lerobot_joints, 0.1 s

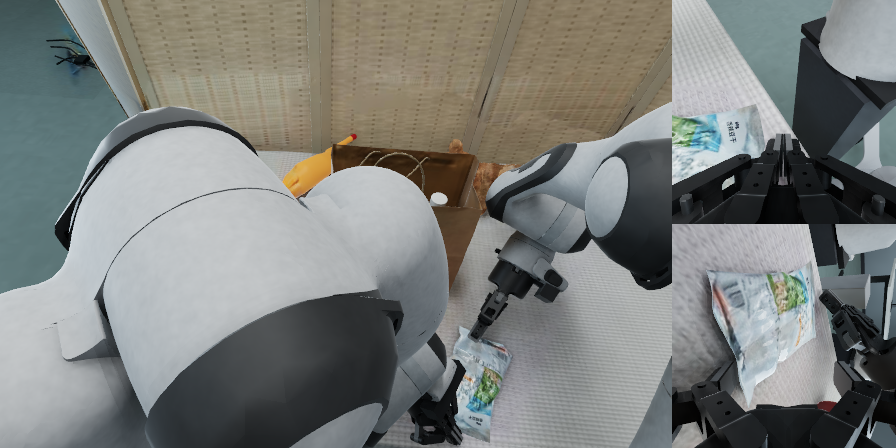R joints -2 32 -8 -120 24 97 55, 360 -225 45, -68 46 -57, -46 33 82, 85. L joints -49 20 -5 -144 -97 141 113, 184 -171 22, -35 -61 -71, -87 50 0, 2. Camera 7 40 789, 63 3 -78, 9 -100 3
{"right_j1.pos": -1.6, "right_j2.pos": 32.4, "right_j3.pos": -7.7, "right_j4.pos": -119.8, "right_j5.pos": 23.7, "right_j6.pos": 97.5, "right_j7.pos": 54.5, "right_grip.pos": 100, "left_j1.pos": -48.7, "left_j2.pos": 20.3, "left_j3.pos": -5.4, "left_j4.pos": -144.2, "left_j5.pos": -97.3, "left_j6.pos": 141.2, "left_j7.pos": 112.8, "left_grip.pos": 2}

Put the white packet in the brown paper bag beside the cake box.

{"right_j1.pos": -1.6, "right_j2.pos": 31.5, "right_j3.pos": -7.8, "right_j4.pos": -120.6, "right_j5.pos": 23.6, "right_j6.pos": 97.5, "right_j7.pos": 54.4, "right_grip.pos": 100, "left_j1.pos": -48.7, "left_j2.pos": 20.3, "left_j3.pos": -5.4, "left_j4.pos": -144.2, "left_j5.pos": -97.5, "left_j6.pos": 141.2, "left_j7.pos": 113.0, "left_grip.pos": 0}
